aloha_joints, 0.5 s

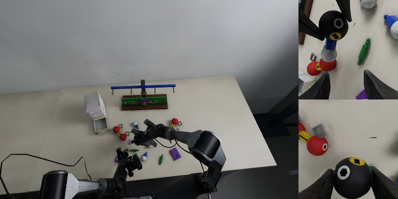R joints 47 105 -58 34 26 48, 240 32 82, 13 48 -87, -45 -76 -48, 49. L joints -89 88 -24 71 47 -72, 164 94 97, 74 -13 -66, -66 -31 -69, 43. Camera -87 -25 983, 56 -3 -83, -9 -100 -3
[-1.550, 1.532, -0.427, 1.232, 0.828, -1.253, 0.43, 0.821, 1.833, -1.009, 0.586, 0.446, 0.839, 0.49]

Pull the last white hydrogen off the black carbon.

[-1.585, 1.473, -0.355, 1.269, 0.885, -1.171, 0.44, 0.859, 1.841, -1.046, 0.654, 0.534, 0.758, 0.05]
